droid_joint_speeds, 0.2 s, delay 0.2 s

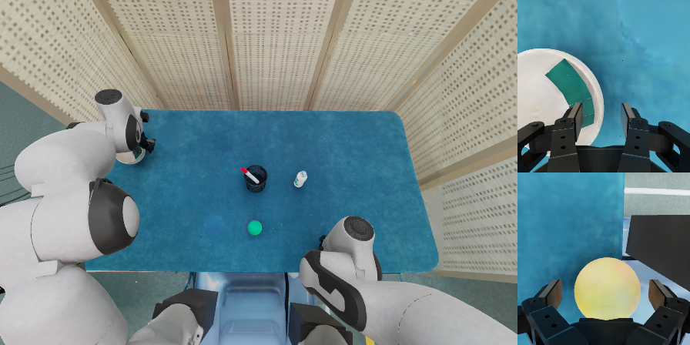R joints 1 -1 4 -168 1 152 42, 264 -226 40, -25 -1 -97, -96 -12 25, 85. L joints 10 38 14 -101 2 140 -33, 604 535 65, -4 17 -98, 12 -98 -18, 38. Camera 249 7 894, 36 4 -93, 13 -99 1

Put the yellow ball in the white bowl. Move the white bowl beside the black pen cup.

[-0.01, 0.00, 0.02, 0.00, 0.00, 0.00, 0.00, 0.00, 0.01, 0.00, -0.01, 0.01, 0.01, -0.01, -0.01, 0.55]
